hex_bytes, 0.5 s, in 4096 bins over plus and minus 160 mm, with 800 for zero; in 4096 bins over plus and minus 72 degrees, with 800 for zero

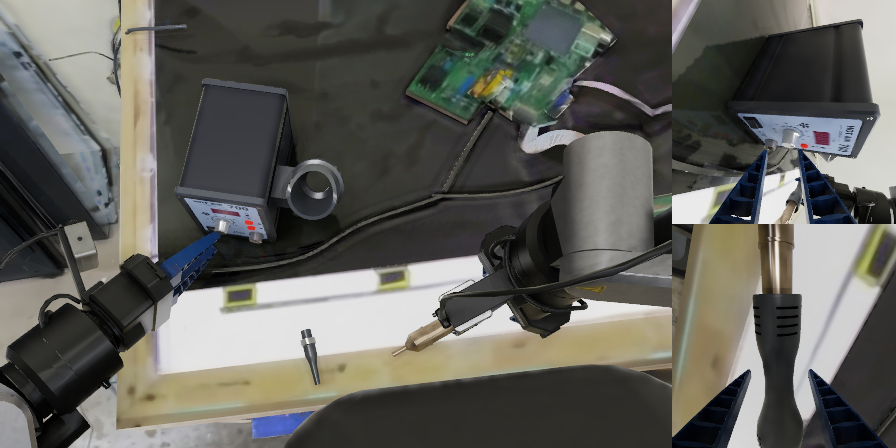R 206 706 148, -3 100 -1, -47 0 88, 57. L -148 656 191, 60 34 72, 28 -94 21, 29. Camera 720, 0 95 32, 100 0 0

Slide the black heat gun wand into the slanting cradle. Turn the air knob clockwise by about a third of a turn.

8007FF7FF80080080072383B82B8CE7F88017C7B30
